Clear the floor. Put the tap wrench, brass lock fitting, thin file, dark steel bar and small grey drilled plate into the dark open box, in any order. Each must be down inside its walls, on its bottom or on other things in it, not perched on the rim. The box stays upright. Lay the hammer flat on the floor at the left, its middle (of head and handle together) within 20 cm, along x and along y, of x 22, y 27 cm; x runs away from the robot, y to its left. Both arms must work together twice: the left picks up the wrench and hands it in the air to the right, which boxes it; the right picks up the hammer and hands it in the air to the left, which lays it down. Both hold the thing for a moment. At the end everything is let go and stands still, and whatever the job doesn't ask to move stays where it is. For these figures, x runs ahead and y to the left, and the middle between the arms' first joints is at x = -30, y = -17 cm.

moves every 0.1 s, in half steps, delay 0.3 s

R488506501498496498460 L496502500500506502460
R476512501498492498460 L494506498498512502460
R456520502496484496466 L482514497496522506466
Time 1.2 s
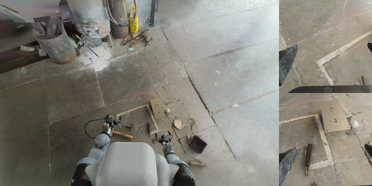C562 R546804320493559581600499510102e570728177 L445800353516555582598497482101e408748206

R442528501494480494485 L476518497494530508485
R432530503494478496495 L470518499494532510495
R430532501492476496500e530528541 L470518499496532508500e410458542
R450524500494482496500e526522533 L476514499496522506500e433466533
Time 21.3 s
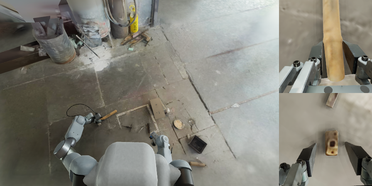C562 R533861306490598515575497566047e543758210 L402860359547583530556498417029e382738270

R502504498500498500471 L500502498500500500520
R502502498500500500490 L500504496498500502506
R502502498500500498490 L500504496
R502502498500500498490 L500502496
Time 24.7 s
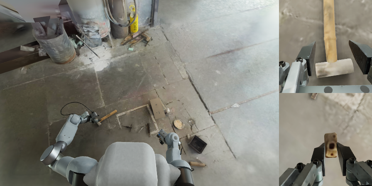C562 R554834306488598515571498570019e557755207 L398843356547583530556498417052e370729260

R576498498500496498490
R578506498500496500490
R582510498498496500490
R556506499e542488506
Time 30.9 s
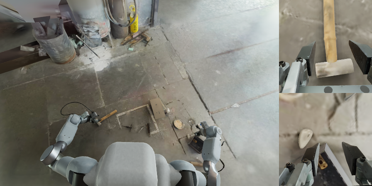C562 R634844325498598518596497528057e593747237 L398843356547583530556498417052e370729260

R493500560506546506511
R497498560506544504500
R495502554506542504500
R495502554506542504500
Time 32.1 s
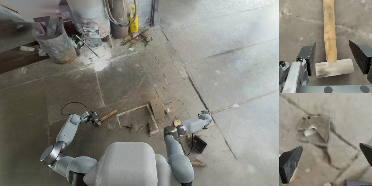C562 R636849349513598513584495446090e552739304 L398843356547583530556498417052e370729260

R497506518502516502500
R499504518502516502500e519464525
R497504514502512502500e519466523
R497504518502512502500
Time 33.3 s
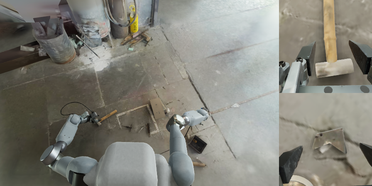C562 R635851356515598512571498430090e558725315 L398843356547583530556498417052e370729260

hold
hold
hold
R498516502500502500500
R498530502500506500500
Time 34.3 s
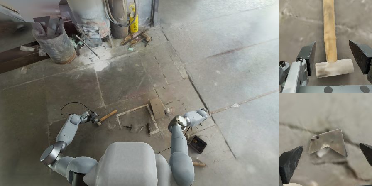C562 R636858355516598509566496425090e563726313 L398843356547583530556498417052e370729260

R498508498
R500504498500500500461
R500502500500500500461
R500502500500500500470
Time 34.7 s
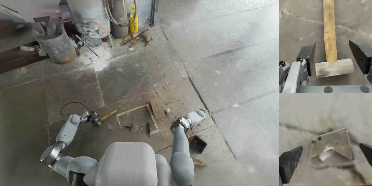C562 R635861356516598510566497425085e566727311 L398843356547583530556498417052e370729260

R500498498500500500487
R498498498500500500487
R500498500500500500487
R498474504
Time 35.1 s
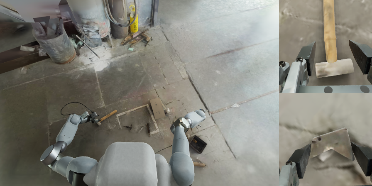C562 R635861356515598510565497424065e565727312 L398843356547583530556498417052e370729260

R498448504
R502434504
R508432500
R508458498
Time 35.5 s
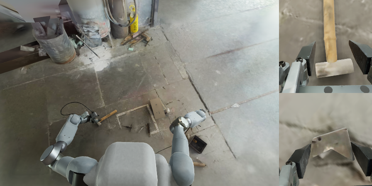C562 R634855356514598510566498425065e562724314 L398843356547583530556498417052e370729260

R506482500e499480512
Re504488506
R498498504
hold
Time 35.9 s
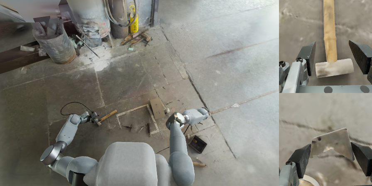C562 R635848355516598509566497425065e557720318 L398843356547583530556498417052e370729260

hold
hold
hold
hold
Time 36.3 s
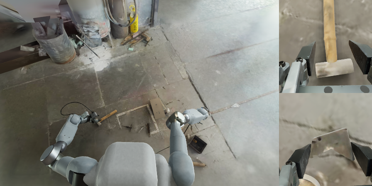C562 R634848356515598510566498425065e557719319 L398843356547583530556498417052e370729260

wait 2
R499490486
R501480472
R501460444
R500444424e461456526
R504436406e465448528
R500434408
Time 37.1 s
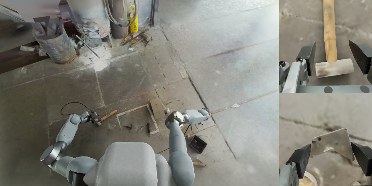C562 R634844351514598511566498425065e554717320 L398843356547583530556498417052e370729260

R496458412
R500476418
R501488430e506478508
R499504430e514484505
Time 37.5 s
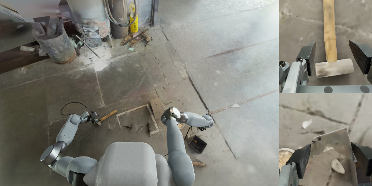C562 R634833333515598511566498425065e549711324 L398843356547583530556498417052e370729260

R495512434
R492520424
R498514448
R500512448
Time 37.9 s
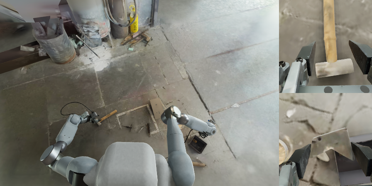C562 R634833318516598511566498425065e549710324 L398843356547583530556498417052e370729260

R497514442
R497516434
R499514438
R497510446
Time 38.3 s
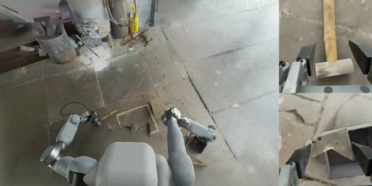C562 R634835309515598511566498425065e550713323 L398843356547583530556498417052e370729260

R499518446
R498528454e499540478
R497542476e495544474
R495554488
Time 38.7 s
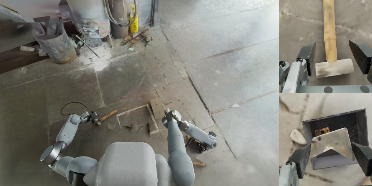C562 R635837298516598510566497425065e551719320 L398843356547583530556498417052e370729260

R494558500
R494556500
R496540500e493534476
R496532502e487534477
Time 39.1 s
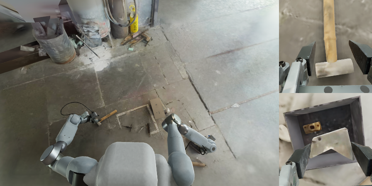C562 R634846295516598510565497424065e552725316 L398843356547583530556498417052e370729260

R496530500
R496528500
R496524502
R498520500e491520484
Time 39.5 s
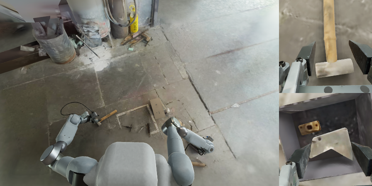C562 R634853295516598510565497424065e552731312 L398843356547583530556498417052e370729260

R498518500e489522482
R496518498
R496518502
R496512502
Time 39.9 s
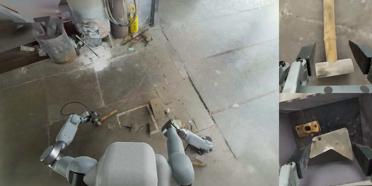C562 R635857295516598510565497424065e552733310 L398843356547583530556498417052e370729260

R496508500
R498506498500500500514
R498506500500500500509e492510490
R498504500500500500507e492510492
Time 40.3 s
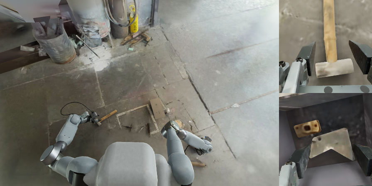C562 R634859295516598510566497425065e551735308 L398843356547583530556498417052e370729260

R496504500
R494504502
R494504502
R494502500
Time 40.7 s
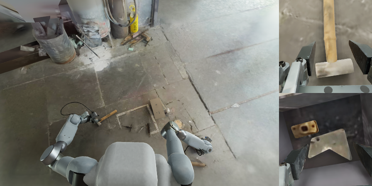C562 R635859295516598510565497424073e551736307 L398843356547583530556498417052e370729260

R496502502
hold
hold
hold
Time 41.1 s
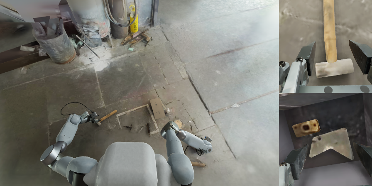C562 R634859295516598510566497425073e550736308 L398843356547583530556498417052e370729260

R500474500
R500450500
R504410500
R506384498
R510372500500502496473
R510372498500502496473
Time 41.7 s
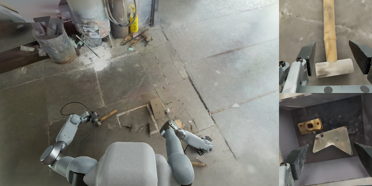C562 R633848295514598510566498425073e547732311 L398843356547583530556498417052e370729260

R506396500502502498480
R508420498502502498495e512438537
R502460498e515452529
R502484504
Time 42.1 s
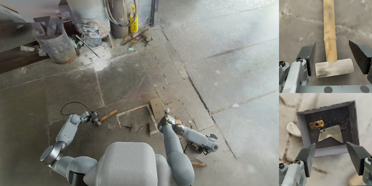C562 R634827295515598510566498425047e544724317 L398843356547583530556498417052e370729260

hold
hold
hold
R504498498e500500500
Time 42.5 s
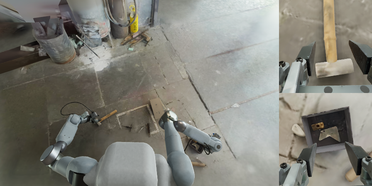C562 R634822295516598511566498425047e545719320 L398843356547583530556498417052e370729260

R514496497500502496500e500506496
R528494495500502492500e500516492
R542492490501502488500e499526484
R554490489503500486500e501536478
R563486487503500482500e501544472
R574480489503500480500e500550466
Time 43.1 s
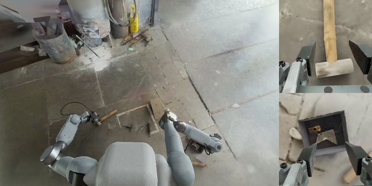C562 R639821295521597512564495424047e545722318 L398843356547583530556498417052e370729260

R578474490503498478500e500554460
R582470496505496476500e502558452
R582466500505494474500e501562446
R578464506507492476500e501564438
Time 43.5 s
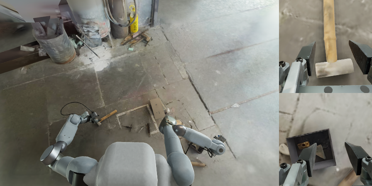C562 R655816294536592516563489423047e545732310 L398843356547583530556498417052e370729260

R569462517509490476500e501566430
R561460523509486478500e500564422
R546464532509482480500e500562416
R532470543509478482500e500560408
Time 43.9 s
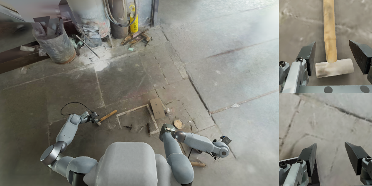C562 R669808296550583524564484425047e546743300 L398843356547583530556498417052e370729260

R514478549509476486500e499556402
R497486554512474489500e501550396
R477496555512472493500e501544392
R456510554510470500500e501538386
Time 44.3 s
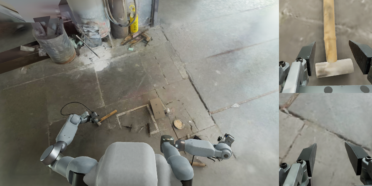C562 R676800308555572542573483434047e546755280 L398843356547583530556498417052e370729260

R436524551508470506500e503530384
R420536544508470510500e500522382
R402546535507470514500e500514382
R389556521505470520500e500506382
